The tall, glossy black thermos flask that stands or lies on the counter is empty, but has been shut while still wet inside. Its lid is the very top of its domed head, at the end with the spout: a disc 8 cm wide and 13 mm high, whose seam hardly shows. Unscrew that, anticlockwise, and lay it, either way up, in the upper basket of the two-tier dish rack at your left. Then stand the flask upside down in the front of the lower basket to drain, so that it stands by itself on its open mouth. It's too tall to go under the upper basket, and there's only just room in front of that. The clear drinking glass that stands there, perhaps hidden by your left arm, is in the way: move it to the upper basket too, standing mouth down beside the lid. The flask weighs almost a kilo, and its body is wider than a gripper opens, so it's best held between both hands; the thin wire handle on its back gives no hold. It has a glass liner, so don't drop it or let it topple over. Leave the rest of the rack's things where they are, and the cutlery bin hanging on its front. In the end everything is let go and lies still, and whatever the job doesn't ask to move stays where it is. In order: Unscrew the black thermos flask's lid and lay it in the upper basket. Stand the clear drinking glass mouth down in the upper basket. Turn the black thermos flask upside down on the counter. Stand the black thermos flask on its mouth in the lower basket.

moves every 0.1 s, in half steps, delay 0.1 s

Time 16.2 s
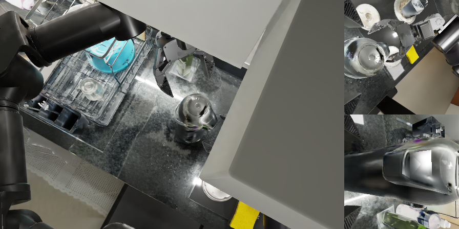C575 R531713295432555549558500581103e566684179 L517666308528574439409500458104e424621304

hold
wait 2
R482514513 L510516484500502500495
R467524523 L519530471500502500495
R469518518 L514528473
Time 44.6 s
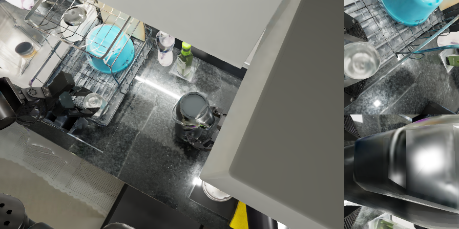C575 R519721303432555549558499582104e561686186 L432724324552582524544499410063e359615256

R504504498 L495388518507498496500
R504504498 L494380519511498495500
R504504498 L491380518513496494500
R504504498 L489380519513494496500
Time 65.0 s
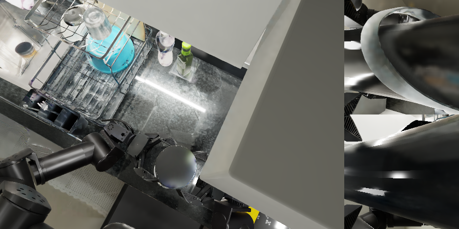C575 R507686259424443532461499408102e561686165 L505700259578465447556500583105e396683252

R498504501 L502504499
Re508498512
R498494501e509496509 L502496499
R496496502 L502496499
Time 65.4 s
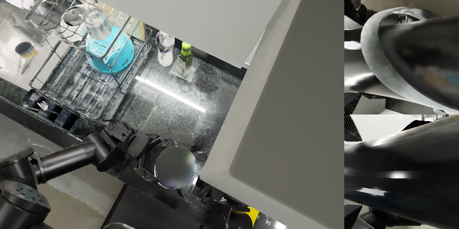C575 R507687259425443532461499408102e561686166 L505701259577465447556500583105e397683252

R498496501 L502496499
R498494501 L502496499
R498494501 L502496499
R498496501 L502496499
R498496501
R498496501
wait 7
R498500501 L501502497
R498504501 L501504497
R498502501500500500514 L502502499500500500514
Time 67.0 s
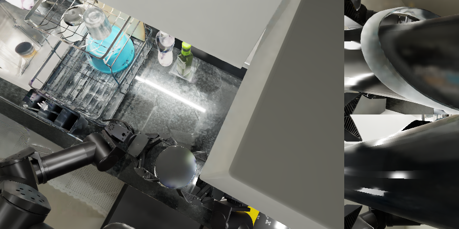C575 R507687259425443532461500408102e561686166 L505701260577465447556499583105e397683252

R500502500
L500502500
R502504499 Le495492513
R509504496e516492506 L491502504e491488518
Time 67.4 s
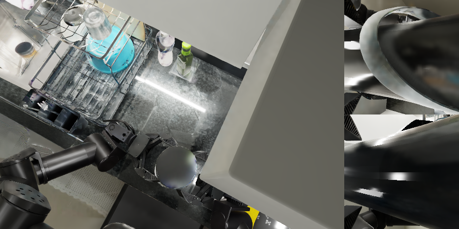C575 R507686259424443531461501408104e562686166 L506700259577464447556500583105e397683253

R515504495e521490503 L485502510
R521506492497500495500 L480504514501494502500
R522506489496500493500 L477504516501490502500
R518504491493500486500 L478504511500484504500
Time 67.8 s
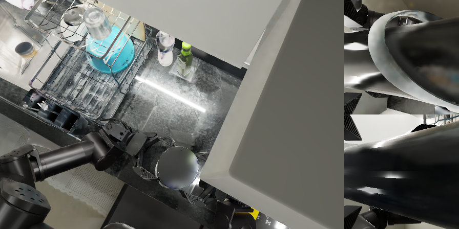C575 R510686258423444532461501408104e566683165 L503701261579465449554499584104e394681253

R511504495490500480500 L484504508500476504500
R513504494489500477500 L481506498502472508500
R511504495488500475500 L480508496503470512500
R513502494487500473500 L478506495505470515500e438456486
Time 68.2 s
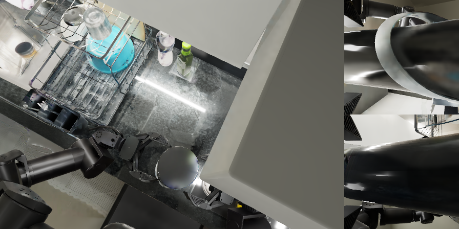C575 R512687257416460536460500408104e575676161 L501701262589470465536499593104e386677250

R513502494487500473500 L479506494504470518500e437448490
R512502492490500474500 L479506488503472521500
R510502493490500474500 L479506488502472521500
R507502496488500475500 L480506487500474522500
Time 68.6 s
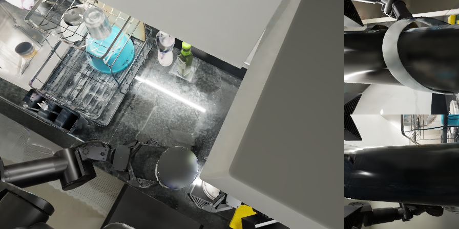C575 R513687256410479539460500408104e584666157 L499701262598484486514499599104e374667247

R507502496489500477500 L484506486500474522500
R504502498489500477500 L490504485499474525500
R502502499489500477500 L492504484496476524500
R501500497490500476500 L493500481495476522500
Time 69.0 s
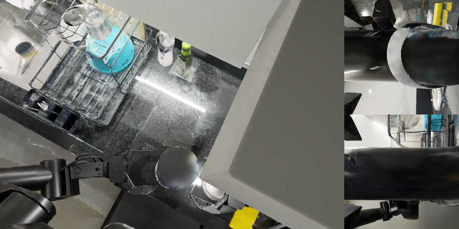C575 R514687257408498540460500408104e591656154 L498702261600501507493499600104e366656247

R501502497490500476500 L496502482496476524500
R502502499489500477500 L497500481494476523500
R502500499489500477500 L498500483493474521500
R504500498490500476500 L498500483492476520500
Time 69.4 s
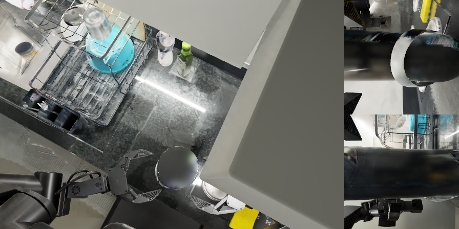C575 R513687256410516540460499409104e595648153 L497703259595519526473499596104e363650247

R504500498491502478500 L500498482491476518500
R503500501493502481500 L502498486493480512500
R502500499493500486500 L503496488493484508500
R503500501496500491500 L501500493495490504500
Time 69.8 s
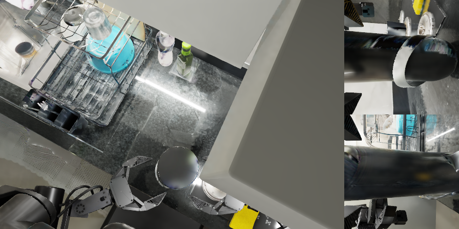C575 R513687256413530539459500409104e597643153 L497704257587530539460499591104e362650243

R504502500 L501498493
R504504500 L498504496e501498511
R504506498 L497504499e502496513
R504506498
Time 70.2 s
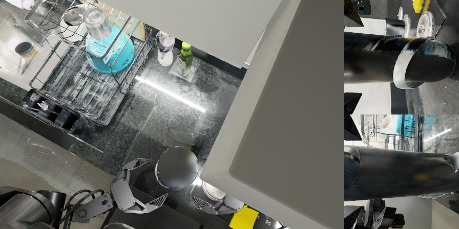C575 R513687257413532539459501409104e597642153 L498703257587530540458500591104e363652242

R504504498
R504504498 L497502499
hold
hold
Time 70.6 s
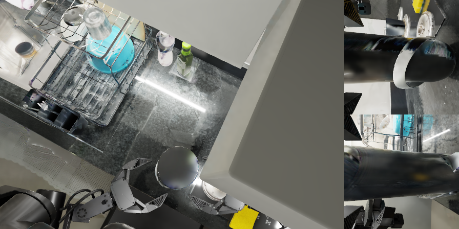C575 R513687256414532539459500409104e597642153 L498703257587530540458500591104e363652242

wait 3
R487496504 L514496506500502500500
R476494510500504500500 L525494510
R469488510 L530486512502504499500
R478492504 L520488510
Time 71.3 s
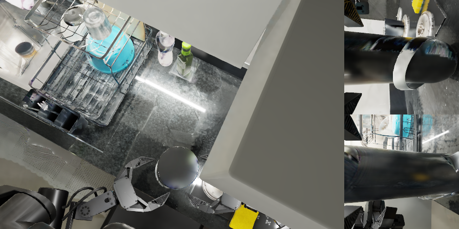C575 R510687258415533541457500410104e597643154 L501703258587532538460500592104e364654242

R483496506 L516492510
R485502505 L515498508
R483502506 L517500507e512516510
R485502505 L516500506e511514513
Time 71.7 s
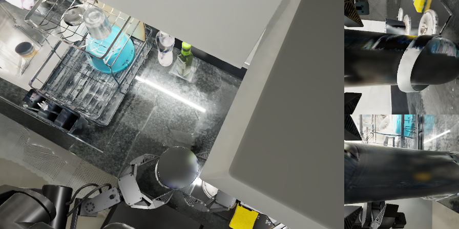C575 R508687259415532541457500410104e596646156 L504703259587531538460500592104e365657242

R485500505 L514502506
R485502505 L514502506
R488502503 L511502504
R494502501500500500460 L505500502499500498460
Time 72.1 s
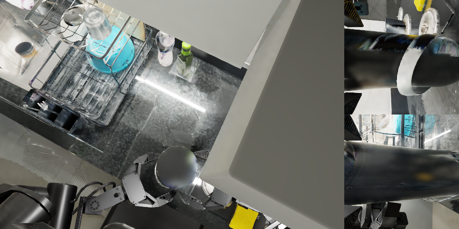C575 R505687260415532541457500410104e596648157 L506703260587531538460499592104e367659243

R496502500500500500460 L502500499499500498460
R496502500500500500460 L501500497498500501460
R496500500 L501500497498500501460
R496500500 L501500497500500500460
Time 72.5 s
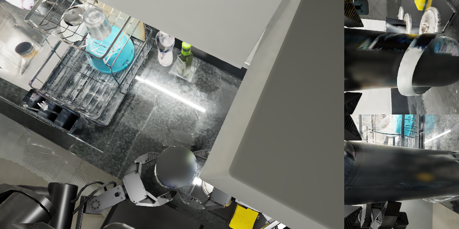C575 R505687260415532541457500410104e596648157 L506703261587531538460499592104e367660243

R496502500
R496502500
R496500500
R496500500
R496502500
R496502500
R496500500
R496500500
R496502500
R496502500
R496500500
R496500500
R496502500
R495490503 L501488502
R495478504 L502478504
R491460518 L499460516499502498490
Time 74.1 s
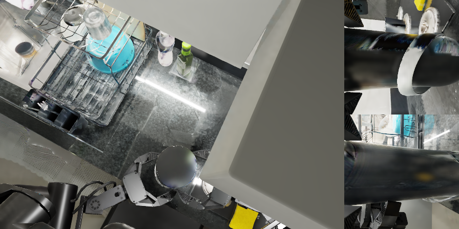C575 R505687260415533541457499410104e596648158 L506703261587532538460500592104e367659244

R488446530504502503490 L496446529501504497490
R482438549505504502490 L488438548504506498490
R475438559505506502490 L484438559504508498490
R475442559507506501490 L482442560506508499490
